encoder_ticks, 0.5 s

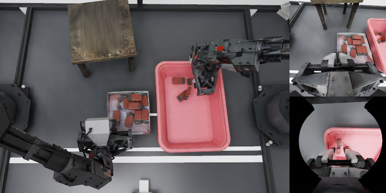R joints -19 3 34 -7 54 162, 115 -177 64, 9 0 -100, -99 -7 -8, 34. L joints -27 27 15 -139 -80 40, -31 110 54, 75 4 -66, 5 -100 1, 2. Camera -172 0 795, 29 -1 -96, 0 -100 1
1831,2085,2433,1973,2663,3892,34,1739,2361,2215,466,1135,2505,2

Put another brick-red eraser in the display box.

1842,2151,2483,1921,2538,3940,33,1739,2361,2215,466,1135,2505,0
